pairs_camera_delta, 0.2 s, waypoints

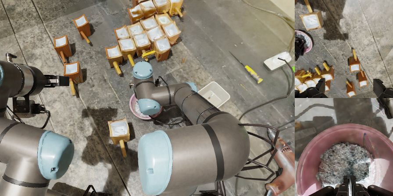R -24 35 1089, -2 46 89, 3 89 -46, 7. L -298 -49 668, -3 -6 100, -100 1 -3, 88. Camera 1024, 2 -45 -89

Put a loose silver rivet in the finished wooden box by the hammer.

R: position x=+0 y=-16 z=-27 rotation rx=+0.4 ry=-0.1 rz=+0.0 grip=-7
